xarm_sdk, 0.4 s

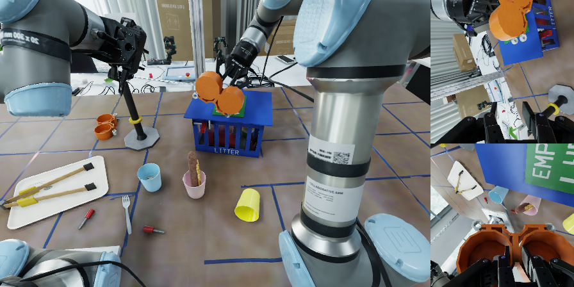R 458 -71 307, -60 57 -56, -30 -81 -50, 23. L 430 138 431, 76 -27 -59, -49 37 -79, 38. Camera -144 -25 651, 73 -3 -68, -6 -100 -2
right.set_servo_cartesian([458.4, -71.1, 307.2, -138.2, 41.4, 10.2])
right.set_gripper_position(229)
left.set_servo_cartesian([429.6, 137.7, 431.0, -127.0, 8.7, -115.9])
left.set_gripper_position(384)

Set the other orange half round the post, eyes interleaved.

right.set_servo_cartesian([458.3, -71.1, 307.3, -138.2, 41.5, 10.2])
right.set_gripper_position(2)
left.set_servo_cartesian([436.7, 220.4, 487.6, -141.0, -1.2, -113.5])
left.set_gripper_position(323)
